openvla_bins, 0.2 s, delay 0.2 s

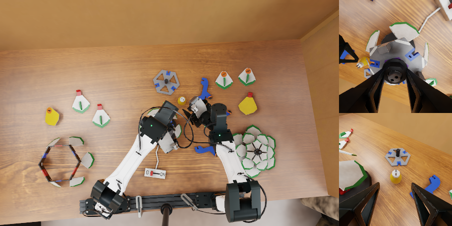R 95 -31 1032, -56 -51 65, 73 -68 9, 64. L -39 64 969, 4 6 100, -83 56 -1, 42. Camera 1115, 1 -12 -99

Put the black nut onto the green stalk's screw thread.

128 128 128 128 128 128 168 129 126 126 123 122 131 159
